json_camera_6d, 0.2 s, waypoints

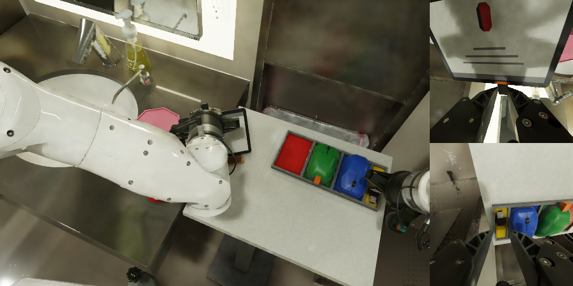R 377 110 702, 10 14 98, -89 -44 15, 24. L -24 -81 766, -4 -47 88, -99 12 2, 17. Camera 705, 0 -57 -83
{"right": {"position": [0.377, 0.110, 0.702], "rotation": [-0.452, 0.888, -0.084, -0.886, -0.437, 0.152], "gripper": 0.024}, "left": {"position": [-0.024, -0.081, 0.766], "rotation": [0.116, 0.876, 0.468, -0.993, 0.119, 0.023], "gripper": 0.017}}

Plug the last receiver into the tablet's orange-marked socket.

{"right": {"position": [0.377, 0.110, 0.703], "rotation": [-0.457, 0.885, -0.090, -0.884, -0.440, 0.155], "gripper": 0.022}, "left": {"position": [-0.023, -0.079, 0.767], "rotation": [0.114, 0.878, 0.466, -0.993, 0.116, 0.023], "gripper": 0.000}}
